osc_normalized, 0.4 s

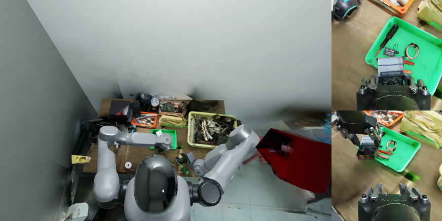R 321 -139 85, 49 39 -78, 58 -82 -5, 40. L 395 2 77, 23 12 -97, 45 -89 0, 59. Camera -91 -21 1475, 51 -1 -86, 0 -100 2

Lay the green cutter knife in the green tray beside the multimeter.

[-0.233, -0.142, -0.028, -0.115, 0.135, 0.028, 0.25, 0.157, -0.233, -0.054, -0.002, 0.010, -0.191, 0.12]
